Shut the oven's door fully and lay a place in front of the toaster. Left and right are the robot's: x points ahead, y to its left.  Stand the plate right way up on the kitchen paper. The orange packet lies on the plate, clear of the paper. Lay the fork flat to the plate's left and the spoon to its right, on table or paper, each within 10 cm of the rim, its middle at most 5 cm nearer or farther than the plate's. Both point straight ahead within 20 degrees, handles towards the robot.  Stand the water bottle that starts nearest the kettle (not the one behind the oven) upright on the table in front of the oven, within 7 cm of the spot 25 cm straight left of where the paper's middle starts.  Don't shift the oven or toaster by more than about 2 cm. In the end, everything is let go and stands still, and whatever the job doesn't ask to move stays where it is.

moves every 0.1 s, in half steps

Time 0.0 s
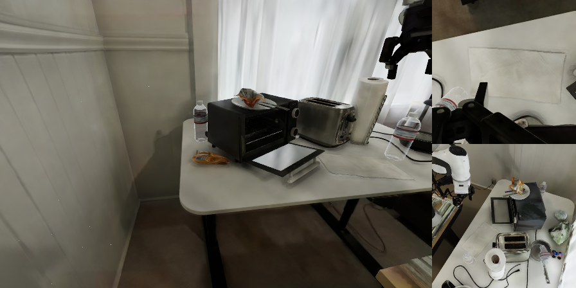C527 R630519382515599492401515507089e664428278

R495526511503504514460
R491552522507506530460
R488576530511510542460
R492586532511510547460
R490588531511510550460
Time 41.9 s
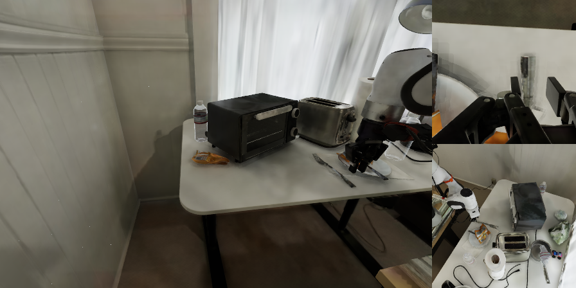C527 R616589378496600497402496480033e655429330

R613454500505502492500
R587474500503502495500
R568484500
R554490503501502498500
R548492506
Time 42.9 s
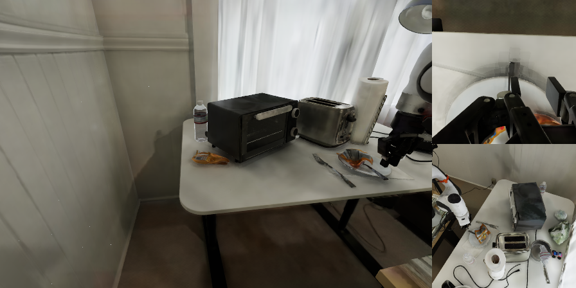C527 R639583378500600500402500482033e656425314

R519494507498502499500
R519494507
R515494507
R510494506
R506494506
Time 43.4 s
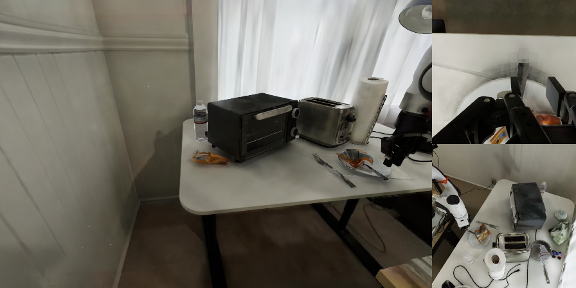C527 R642583378500600500401500483033e656425314

R504494505
R504494505
R501496506
R499496506
R497498505
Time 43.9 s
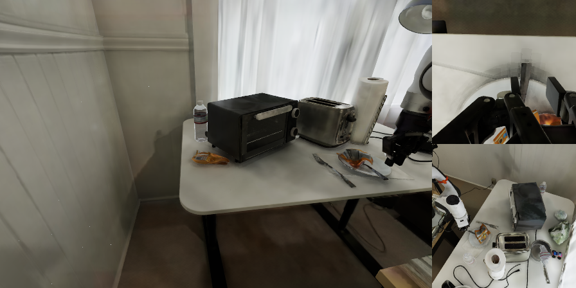C527 R643582378500600500401500484033e656425313

R497500505
R497500505
R496500502
hold
hold
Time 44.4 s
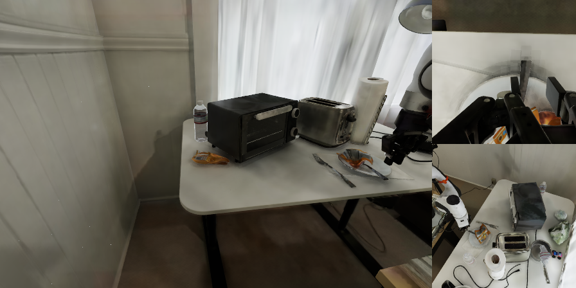C527 R643582379500600500401500484033e656425313

hold
hold
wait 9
R499528497499506502500
R499546494499510502500
R499550497502510501500
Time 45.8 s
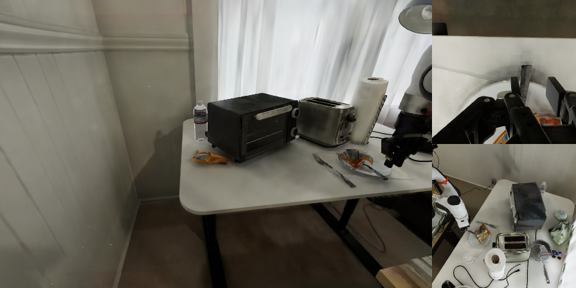C527 R643585378501600499401501484033e657425316

R498554499502510504500
R493552500502508504500
R489546503504506505500
R487540506503506507500
R486530508503506507500
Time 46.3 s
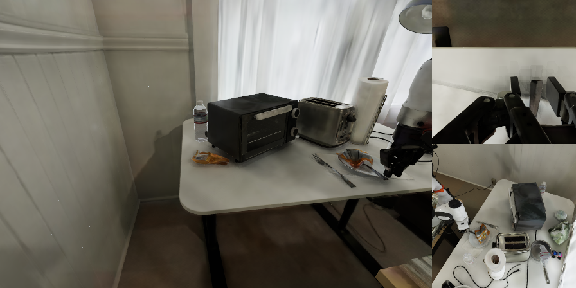C527 R645593376503600498401502487033e663428330

R482526510503506507500
R479522511503504507500
R478520510503504507500
R479520508503502507500
R479516508503502507500
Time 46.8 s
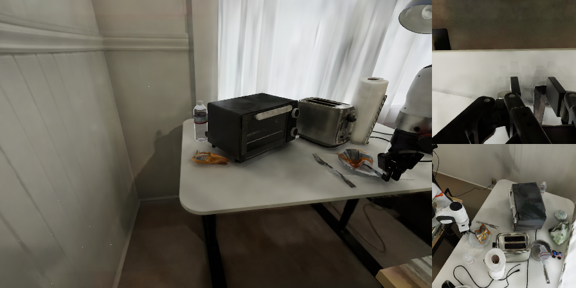C527 R645597377502600498401502488033e664431336

R480512506503502507500
R480506506504502505500
R480504506504502505500
R480502506503502507500
R481502507505502508500
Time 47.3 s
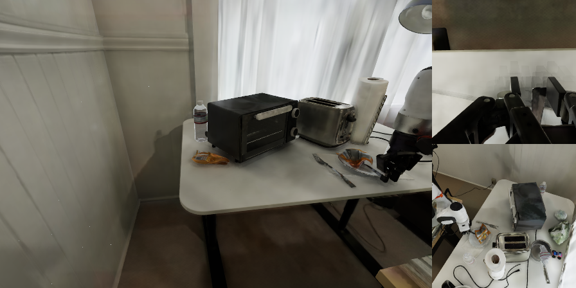C527 R644598377502600499401502488033e664432338

R484502507503502507500
R489502503
R494500501
hold
hold
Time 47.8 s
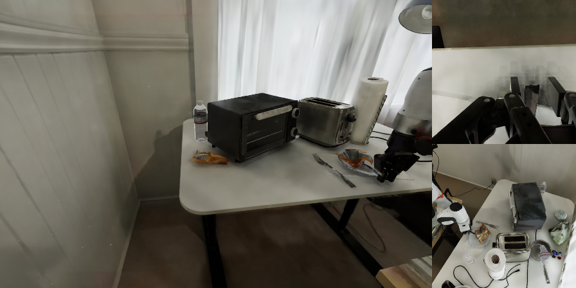C527 R642598378499600499401499489033e664433340

hold
hold
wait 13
R501498498501500498468
R501498498501500498468
R502498497500500500471
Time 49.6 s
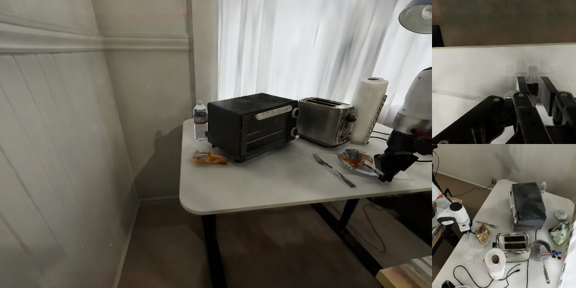C527 R642598378499600500401499489017e664432339

R502498497500500500481
R502500497498500499486
R502500497498500499487
R518494494498500499487
R533488492
R557476488
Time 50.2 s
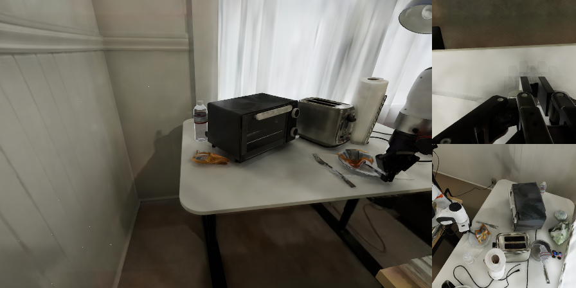C527 R644597377499600500400499490014e665432338

R577464487
R595466488
R606470493500494496490
R602478495500494496490
R594488512499490497490
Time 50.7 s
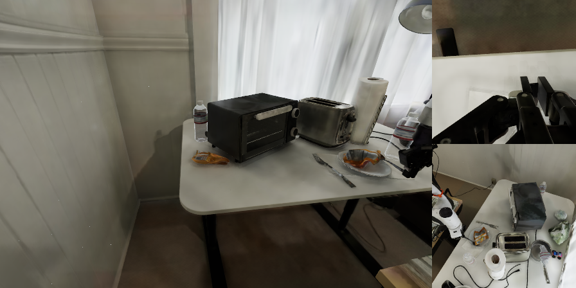C527 R659593377499600500400499491014e666428329

R587496526499486497490
R580502538498484499490
R564516549497486501490
R544526554496488502490
R525536554495488504490
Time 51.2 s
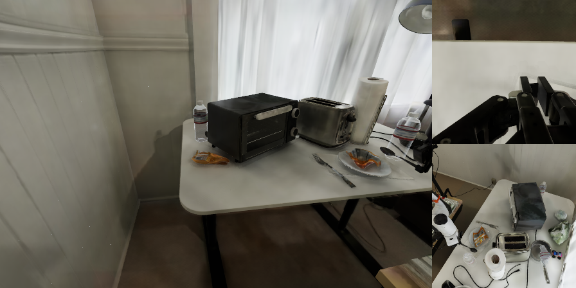C527 R674592382501600502401502484014e671428329

R513542548495492504490
R505540541495494504490
R498540534495498504490
R494536529
R490534527
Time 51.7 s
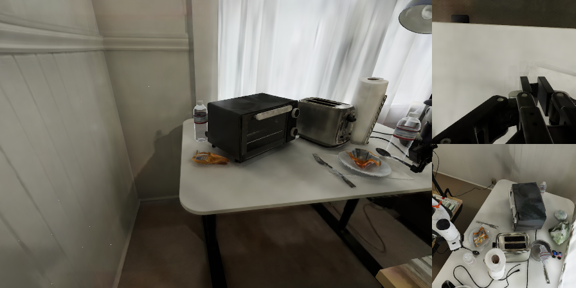C527 R676595387500600501402501481014e675431335

R490534527
R491534525
R492532524
R494528520
R497524517
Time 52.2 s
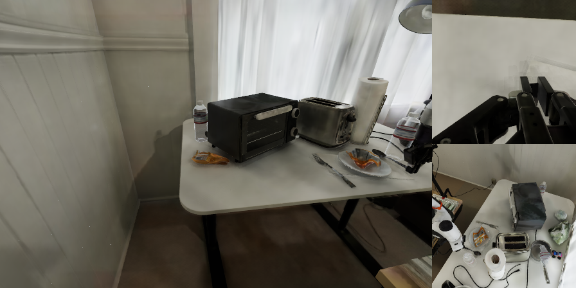C527 R675597389500600500402500481014e676433339

R498522515
R499520513
R497520512
R495518511
R496514510
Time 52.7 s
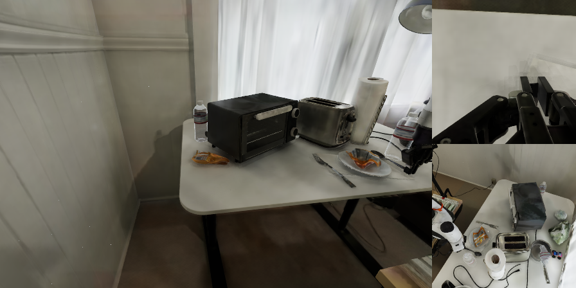C527 R674599390500600500402500481014e677435341

R497508505
R498502503
hold
hold
hold
hold
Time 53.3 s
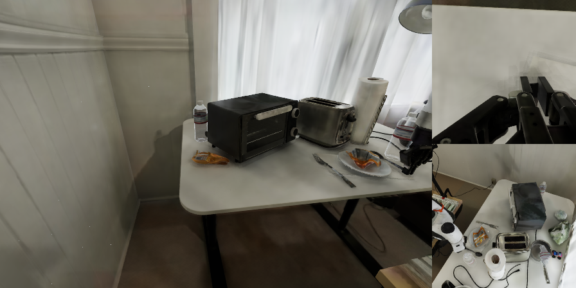C527 R674600391499600500402499481014e678436343

R499498497500500500522
R499498497500500500522
R501498498500500500522
R501498498500500500513
R501472498
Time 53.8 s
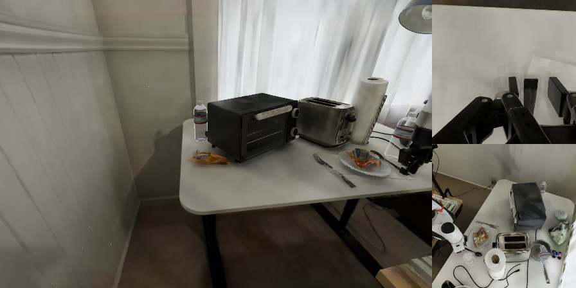C527 R674600391499600500402499481036e677435342

R501448498
R507406504498498499500
R520370503498494496500
R529344502497490493500
R534330498496486491500
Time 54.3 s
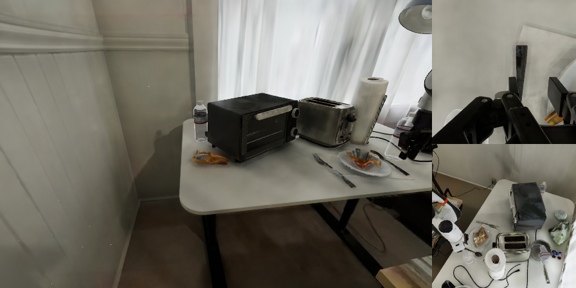C527 R673588397495600501402496483036e672429331

R531326500497486489500
R526326507498486492500
R519330514498486496500
R517336522498488499500
R523352543499488502500
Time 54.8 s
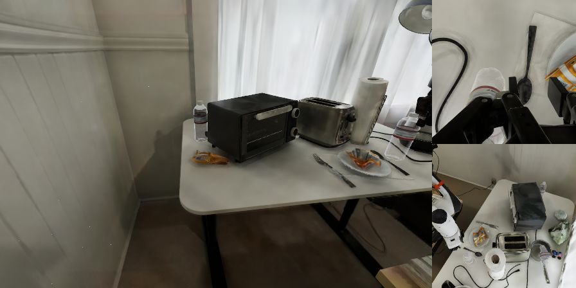C527 R679555402502600501403502476036e653425307

R526368561500486504500
R526414561497488505500
R524454553494488506500
R521488542492490505500
R517504534491492506500
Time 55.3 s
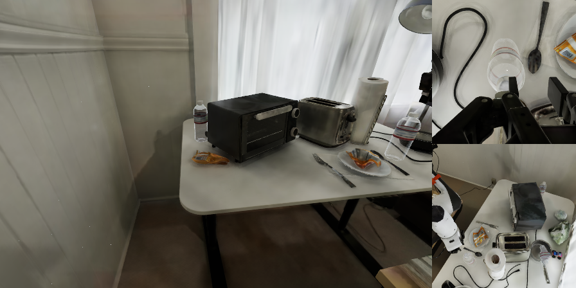C527 R683541413503600503404504473036e653425306

R514508527491492506500
R511506524491494506500
R509502520494494506500
R507498519495494504500
R508498517495494504500
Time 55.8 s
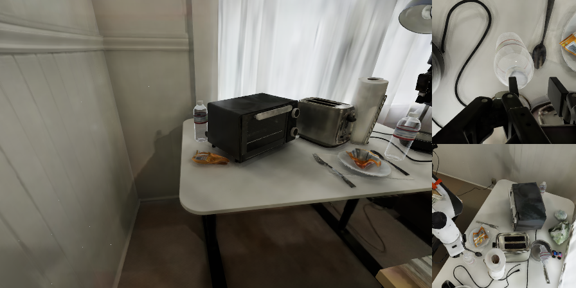C527 R685542418501600502404502471036e658425312

R508496517493494503500
R505498510493494503500
R504498505493496503500
R500498500493496503500
R499498497493496503500
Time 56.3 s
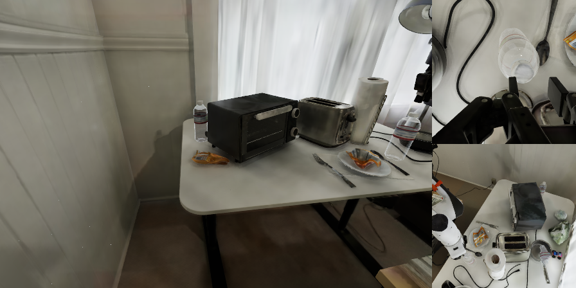C527 R686543420501600502405502470036e659425314

R500496496493496503500
R499496494493496503500
R499496497
hold
hold
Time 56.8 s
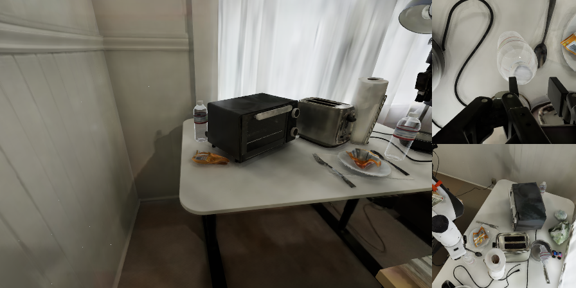C527 R686542420500600499405500469036e660425315

hold
hold
hold
hold
hold
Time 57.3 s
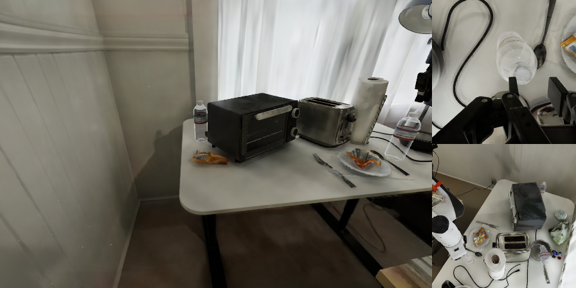C527 R686542420500600499405499468036e660425316

R502522501502502501516
R503542502502502501516
R505546503502502501513
R506552506
R506552506
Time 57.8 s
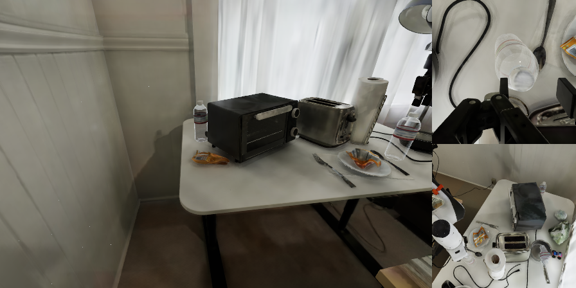C527 R686547420498600497405497468052e663425318

R504548505505502496500
R504542505505502496500
R502530504505504496500
R502526504505504496500
R503524502506506494500
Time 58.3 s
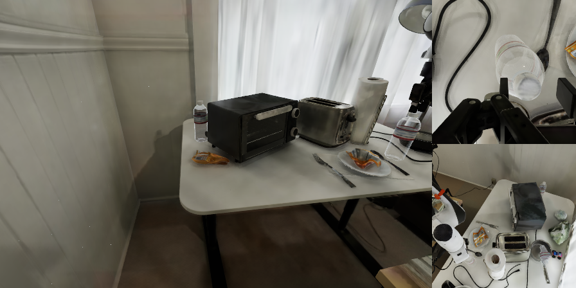C527 R687553420497600497406497467052e666426322

R502526501506506494500
R502528501506506494500
R500526500505506496500
R502520501505506496500
R502514501505506496500
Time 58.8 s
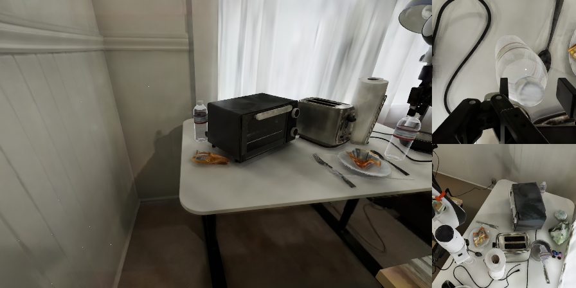C527 R687556420498600497406497467052e667426323

R502510501505506496500
R502508501505506496500
R502508501506506494500
R500508500505504496500
R499506497
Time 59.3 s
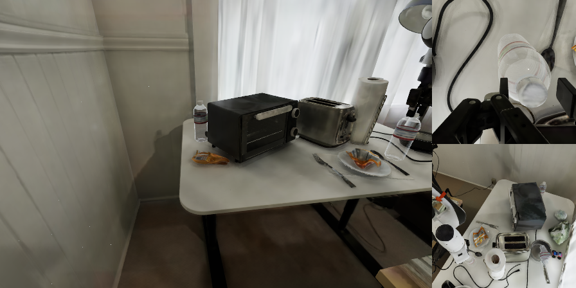C527 R687557421499600499405499468052e667427323

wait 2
R501496498
R500496500
R501496498
R501496498
R501496498
R501496498
hold
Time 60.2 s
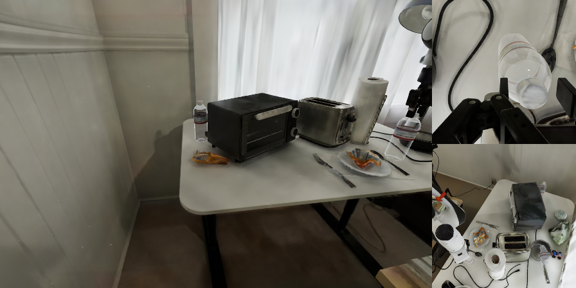C527 R687557420500600500405500469052e667426323

hold
hold
hold
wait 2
R500500500500500500460
R500498500500500500460
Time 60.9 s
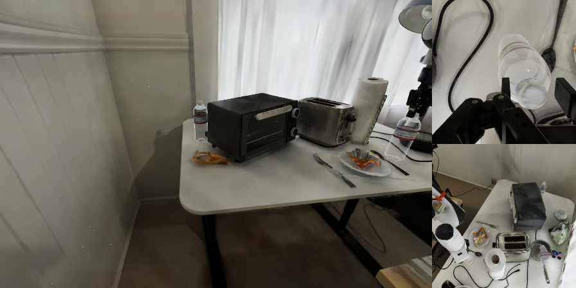C527 R687557420500600500405500469049e667426323

R500498500500500500460
R500498500500500500461
R500500500500500500471
R500500500500500500472
R501476494500500500472
R501452487500500500472
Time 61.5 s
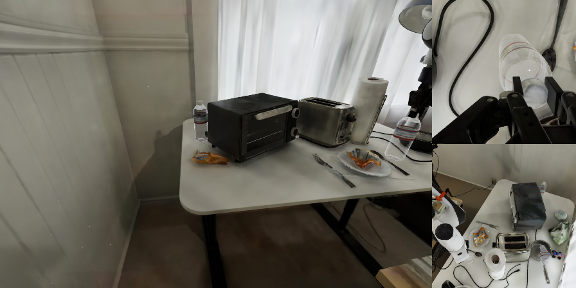C527 R687557420500600500405500469029e665426322

R496414472
R489378460
R468356449
R451348443
R427378447
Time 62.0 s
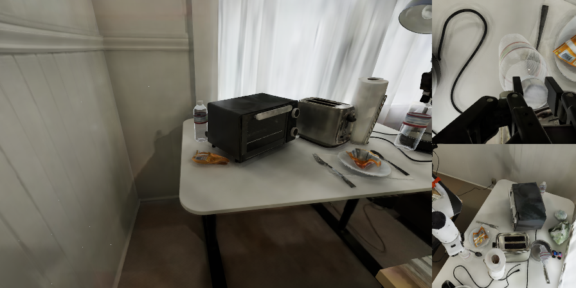C527 R685541414500600498404499471029e657425311

R414412453
R407442461
R434466473
R433478482
R427484488
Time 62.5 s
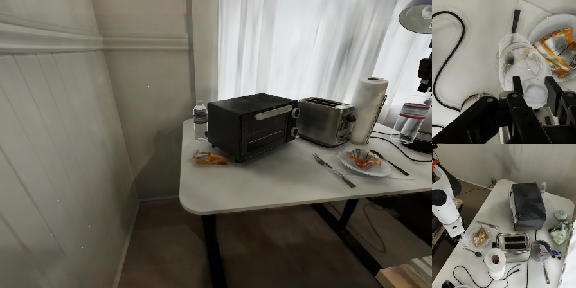C527 R671531407501600500405501468029e647426296

R412486490
R429486493
R423484492
R419484490
R408484489
